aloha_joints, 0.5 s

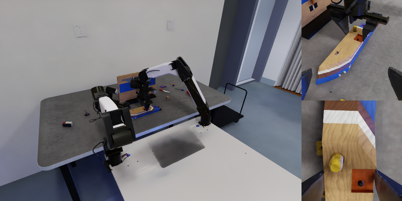R joints 44 120 98 -67 1 132, 301 -24 45, -1 -2 -100, -100 -2 1, 54. L joints -4 42 33 -33 47 36, 209 163 170, 44 -75 -48, -86 -51 0, 88. Camera -577 430 666, 75 -43 -49, -50 -87 0
[-0.066, 0.735, 0.569, -0.574, 0.814, 0.626, 0.99, 0.768, 2.092, 1.717, -1.161, 0.015, 2.307, 0.61]

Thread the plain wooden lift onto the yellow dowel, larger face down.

[-0.066, 0.735, 0.569, -0.574, 0.814, 0.626, 1.00, 0.766, 2.095, 1.719, -1.161, 0.013, 2.306, 0.75]
